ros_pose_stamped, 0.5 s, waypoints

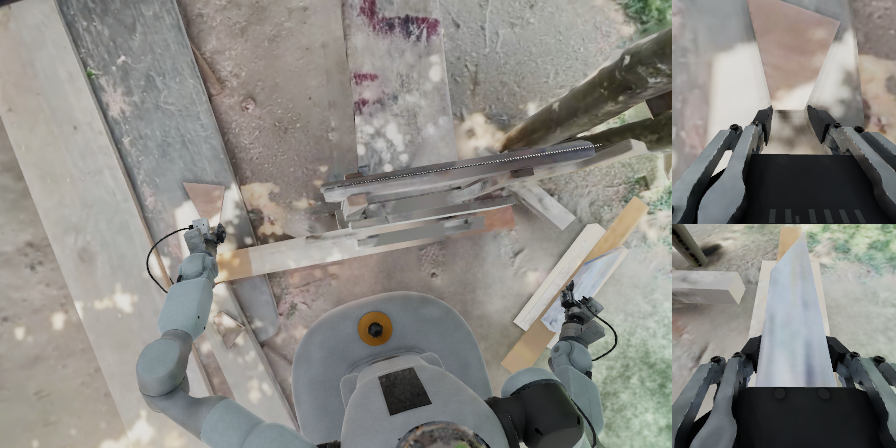R 29 -665 51, 46 -59 -66, -79 -61 -1, 61. L 528 421 18, 46 -1 -89, -2 -100 0, 46. Camera 349 51 1524, 5 -1 -100, -26 -97 0
right_pose: {position: {x: 0.0289, y: -0.6653, z: 0.0507}, orientation: {x: 0.818, y: -0.403, z: 0.370, w: 0.178}}
right_gripper: {position: 0.0606}
left_pose: {position: {x: 0.5282, y: 0.4207, z: 0.0183}, orientation: {x: 0.971, y: -0.011, z: 0.237, w: 0.001}}
left_gripper: {position: 0.0459}

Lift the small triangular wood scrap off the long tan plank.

right_pose: {position: {x: 0.0289, y: -0.6632, z: 0.0485}, orientation: {x: 0.819, y: -0.404, z: 0.368, w: 0.177}}
right_gripper: {position: 0.0266}
left_pose: {position: {x: 0.5282, y: 0.4200, z: 0.0183}, orientation: {x: 0.972, y: -0.016, z: 0.236, w: 0.004}}
left_gripper: {position: 0.0082}
